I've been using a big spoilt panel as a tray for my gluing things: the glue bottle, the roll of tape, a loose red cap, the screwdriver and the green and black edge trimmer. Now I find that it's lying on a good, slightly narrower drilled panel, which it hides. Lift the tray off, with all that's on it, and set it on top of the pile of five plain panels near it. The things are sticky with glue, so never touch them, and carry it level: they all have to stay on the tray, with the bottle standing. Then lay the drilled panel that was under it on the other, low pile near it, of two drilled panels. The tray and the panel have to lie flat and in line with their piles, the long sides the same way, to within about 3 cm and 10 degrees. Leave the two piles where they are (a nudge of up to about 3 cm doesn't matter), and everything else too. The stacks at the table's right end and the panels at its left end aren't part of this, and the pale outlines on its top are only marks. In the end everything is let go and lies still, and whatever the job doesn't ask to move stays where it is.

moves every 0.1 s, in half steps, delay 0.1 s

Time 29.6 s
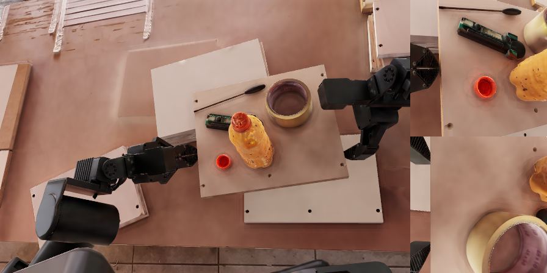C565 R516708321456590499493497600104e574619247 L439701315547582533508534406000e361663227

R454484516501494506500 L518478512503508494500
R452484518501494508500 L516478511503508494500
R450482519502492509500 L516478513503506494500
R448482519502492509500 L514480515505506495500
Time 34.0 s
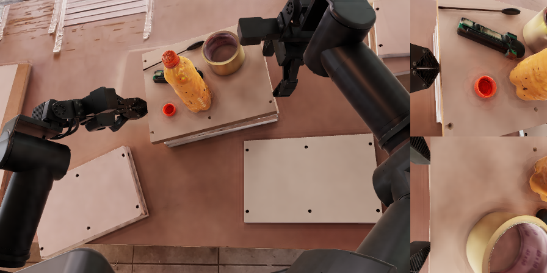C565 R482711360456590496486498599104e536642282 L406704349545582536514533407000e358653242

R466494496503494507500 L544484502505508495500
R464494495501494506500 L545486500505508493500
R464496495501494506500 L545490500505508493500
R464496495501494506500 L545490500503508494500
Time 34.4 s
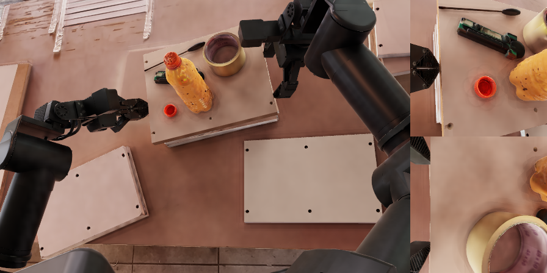C565 R482713360456590496487498599104e536643281 L406706349545581536514534407000e358653241

R464494495503494507500 L545486500503508494500
R466494496503494507500 L545486500505510495500
R464494495503494507500 L544488502505510493500
R464492495501494508500 L545486500505508493500
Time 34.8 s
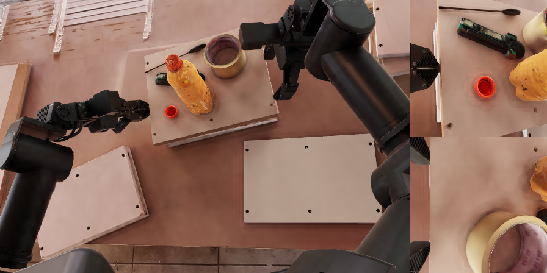C565 R482714360456590497487497599104e536643281 L406707349545581536514534407000e358654241

R464490495501492508500 L545482500503508494500
R466488496501494506500 L544478502503508494500
R466488496501494506500 L544476504505508493500
R464488495501494506500 L544476502505508493500
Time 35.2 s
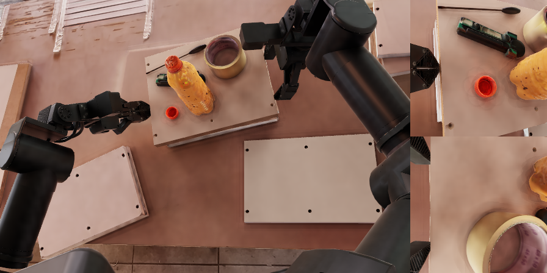C565 R482714360456590496486497599104e535643281 L406708349545582536513534407000e358654241

R464488495501494506500 L544476502505508493500
R464488495501494506500 L542476502505508495500
R464488495501494506500 L542476502505508495500
R464488495501494506500 L544476502505508495500
R472490497501496504500 L532480504503506494500
R482492499502498502500 L522484504503504496500
R488496500 L516488503503502496500
R494500501 L509494504502502498500
R502504500500498500500 L502498502
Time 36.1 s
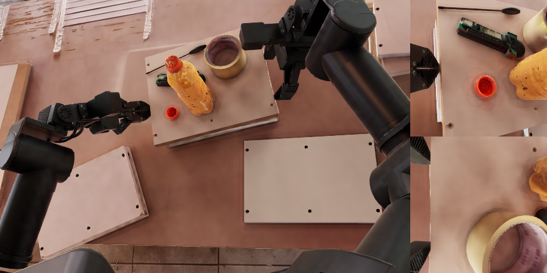C565 R482714360456590497486497599104e535643281 L406708349546582536513533407000e358654241

R506506499 L496500501502500500500
R506498501 L490498500
R514498503 L482500497
R522488504 L476492498
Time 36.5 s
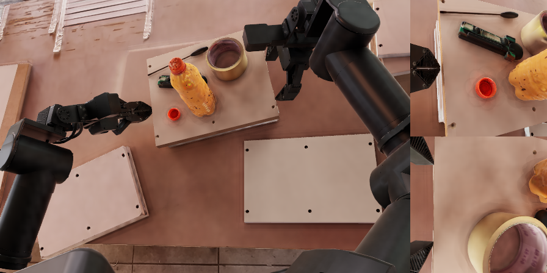C565 R484716360456590496485497599103e536643281 L404708349546581537513535407000e357653240

R526478505 L474482497
R524448502500498498500 L488450477501506504514
R521422498499494496500 L500424457502512511509
R522414492505494497494 L511420439504514513512
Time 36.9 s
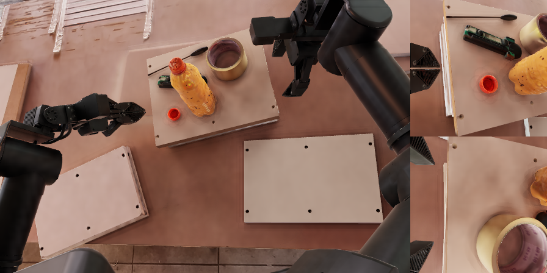C565 R488709360457590494484499599103e539641280 L402701345545582535510534407005e353652238

R525422484509494498494 L514430425506516511507
R532436471507494497492 L516438413504516511512
R532440469505494497494 L512442411504514513509e475502459
R520466481 L509466449503510507506e490506476
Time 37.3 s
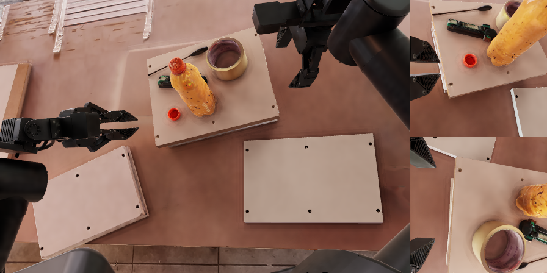C565 R494694356459591497480495598096e548636277 L405686330542585533496538407017e347651232

R507490493e515484497 L505494485
R499502496e508490501 L496504499
hold
hold
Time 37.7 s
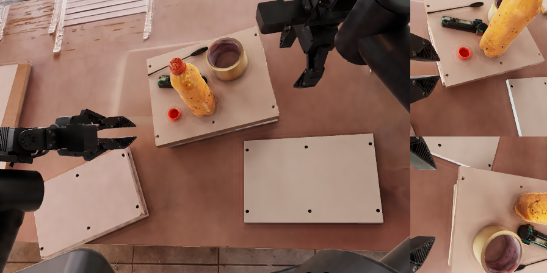C565 R495691355459591497479494598094e552633276 L406684325542585532493538408021e346651229

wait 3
R508504491502498498490 L510500492502502502508
R515508483504496499490 L519500485501504504508
R522512478505496497492 L528502481501506504506
R522512478505496497500 L528502481501508504500
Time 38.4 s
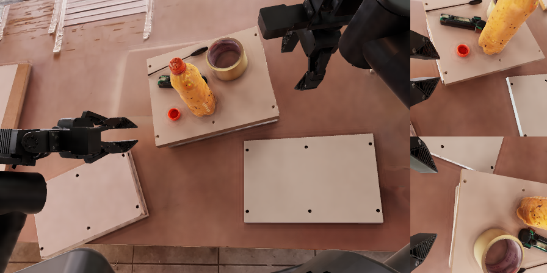C565 R497692353460592498477492597085e554633274 L408684324540586532491539408027e346652229

R520510477505494497500 L530502481502508502500
R522512478505496497500 L528500483502508502500
R522512478504496499500 L528500481502508502500
R520510479504496499500 L526500482502506502500
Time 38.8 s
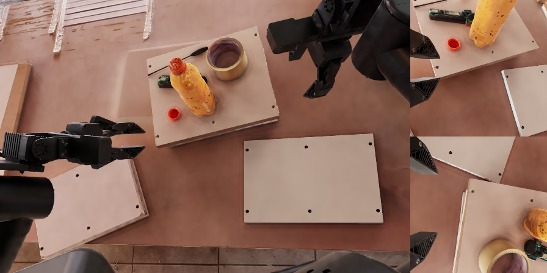C565 R501694348462592501473488596084e559630269 L413684320539587531484539409028e346652229

R520510481505496497490 L527502485502506502508
R520510479505496497490 L529504485501506504508
R520512477505496497492 L532504483501508504506
R522512478505496497500 L534502484502508502500
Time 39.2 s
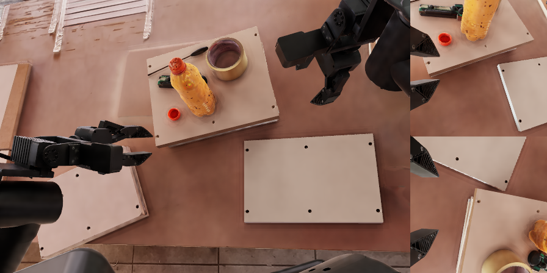C565 R505695345463593503471485595075e563628265 L417685317538588530480539410035e347653229

R521512475503494496500 L531502485502508502500
R523512476503494496500 L531502485502508502500
R520510477505496497500 L529502485504508503500
R520510479505496497500 L527502485502506502500
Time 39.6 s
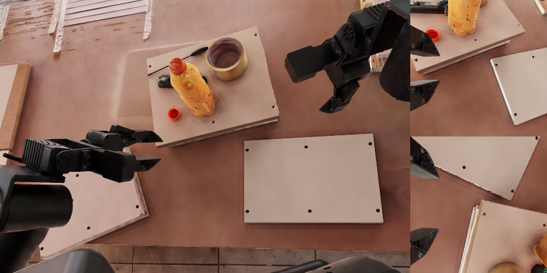C565 R509697341465594505467482593074e567622261 L422686314537588529474540412036e349654230

R520510479505496497489 L529504487502506502508
R520512477505496497489 L530506489502508502508
R523512476503494496492 L530506489501508504506
R521512473503494496500 L530506489503508505500
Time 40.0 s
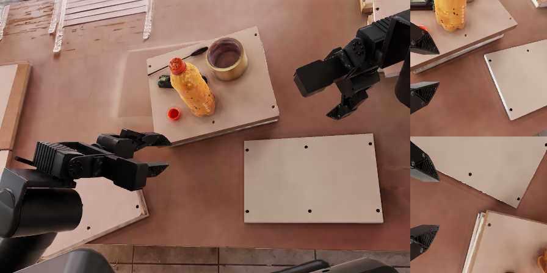C565 R512699337466594508464480591065e570616258 L427688312536589528470539413042e350654231

R520510477505496497500 L532508490502508502500
R523512476503496496500 L531508487502506502500
R523514474503494496500 L530506489504506503500
R521512475503494496500 L528506489502508502500e504496513
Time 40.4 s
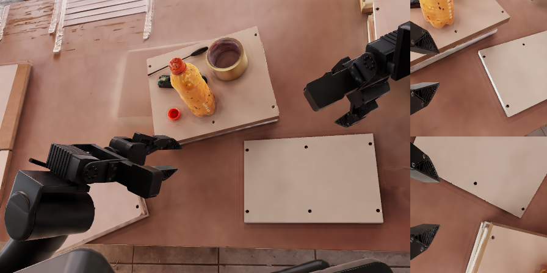C565 R516700334467594510461477589064e573606257 L432690310535590527465540415043e352655232

R521514473503496494489 L528508493502508502509e505494517
R521514473503496494489 L525510497501506504509
R522514469501494496492 L527512497501506504506
R522514471503494496500 L531512496502508502500
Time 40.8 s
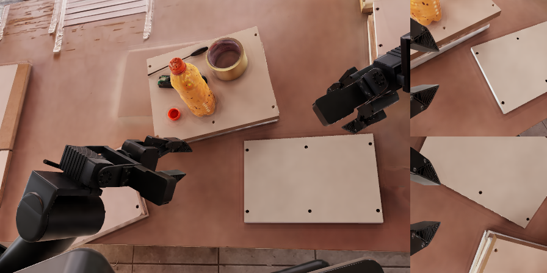C565 R520702330469594513458474587054e573595258 L436692308534590526460539417050e354655235

R524514472503496496500 L529512495504508503500
R522514471503496496500 L529512495504506503500
R521514473503496496500 L529514495502508502500
R519510477503494496500 L527512497502506502500
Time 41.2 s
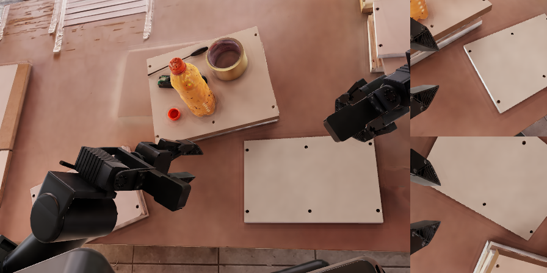C565 R524705326470594515455472585053e572588258 L441695307533591526455539420051e357656236

R518508479505494497500 L524512500501506504500
R518508479505496497500 L527514499501508504500
R519510475503496496500 L526516501504508503500
R519510475505496497500 L528516501504506503500
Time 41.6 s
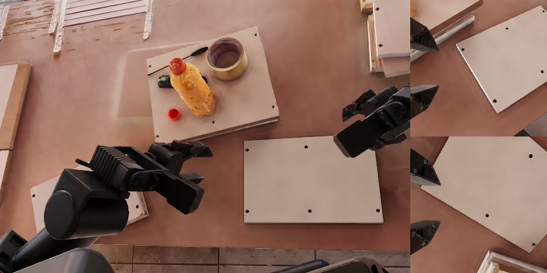C565 R527706322472594517452470582053e571583258 L446698307531592525450538422051e360656239

R519510475504496499500 L526518501501506504500
R521510475505494497500 L528516501502508502500
R520510477505494497500 L526516503502508502500
R516508479 L524514500502506502500
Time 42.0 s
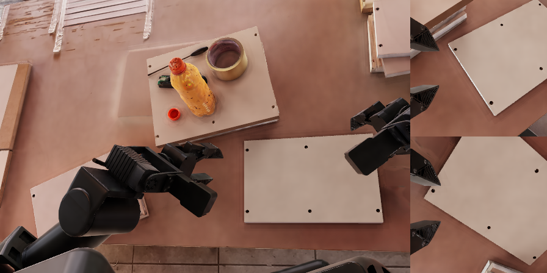C565 R531708317473594520448468579053e570580257 L450702307530592524446538425051e363657240

R516506481502498498500 L522512504504506503500
R513506482505496497500 L520512504502506502500
R513506482 L517512505502506502500
R511506484502498498500 L517510505
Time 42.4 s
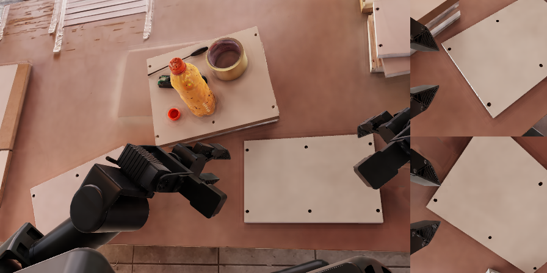C565 R534710314474594522446467577053e570577257 L453705307529593524442537427051e365657242

R510504488 L516510503502504502500
R508504487502498498500 L516508503
R508504489 L516506503502504502500
R506504489500498500500 L514506503
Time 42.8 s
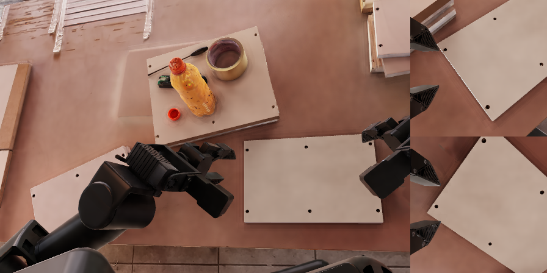C565 R536711311474594524444466576053e569576257 L456708308528593524440536429051e368657244

R508504491502496498500 L512504502502504500500
R507504493 L509504504e502492511
R506504489 L509506504502504500500
R506504489 L509506504
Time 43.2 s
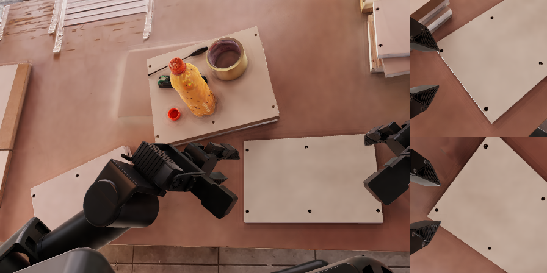C565 R537711310474593525443465574053e569576257 L457709308528593524438536430051e368657245

R508504489500498498500 L512504502
R506504491 L512504502500504502500
R506504489502498500500 L510504502
R506504489 L512504502
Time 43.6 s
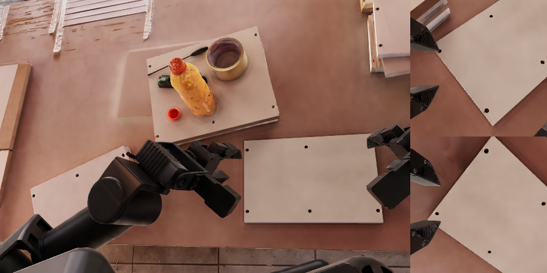C565 R538712309475593525442464573053e569575257 L458711309527593523437536431051e369656246

R508504487 L512506500502504500500
R506504491500498498500 L512504500
R506504491 L508502501
R501502492 L508500501
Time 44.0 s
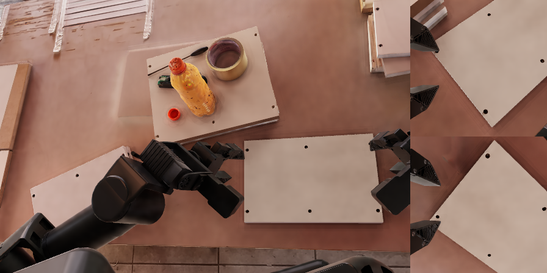C565 R540712308475593526441464572053e569575256 L459712309527593523436535432051e370656246

R501502496 L506500501
L506498501
L504498501
L504498501
L504498501
hold
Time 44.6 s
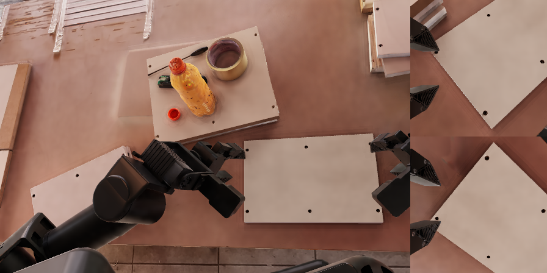C565 R540712307475593526441464572053e569575256 L460712309527593523436536432051e371656247

hold
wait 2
R498510500 L502512500
R496522501 L506524501
R492528501 L507530497
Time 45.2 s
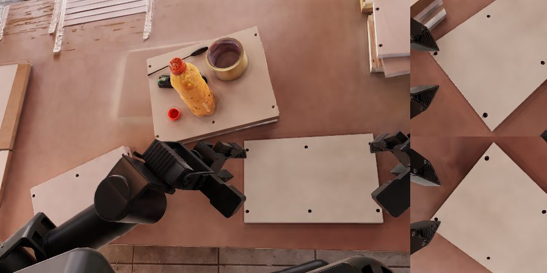C565 R540714307475593526441464572053e570576257 L460713310527593524436536433051e371656247

R492528501 L509530498
R492528501 L509530498
R494528501 L509530498500500502500
R493526503 L509530498
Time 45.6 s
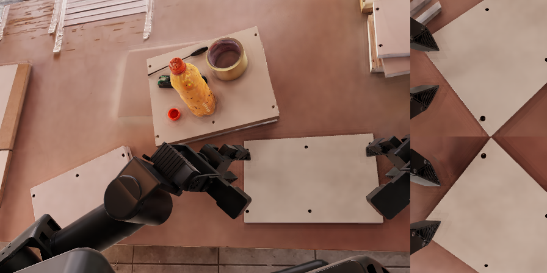C565 R538720307475593526441464572053e571582257 L462719310527593524436536433051e373657246

R496516501 L507520497
R494512501 L505514497
R493512503 L506514499
R484508501502498502500 L515510497
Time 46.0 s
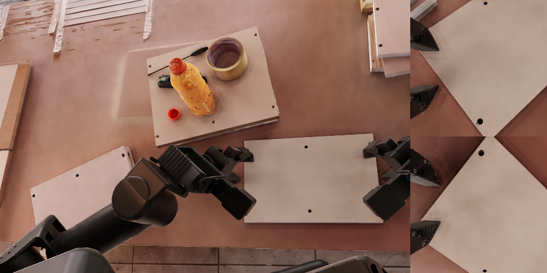C565 R537723307475593526441464572053e572586256 L463723310527593524435536433051e375658246

R478500500 L521502494
R476496500501500504500 L521496494500502498500
R474496499 L520496493501502496500e501494508
R466494498501498508500 L524494490501504494500e501494508
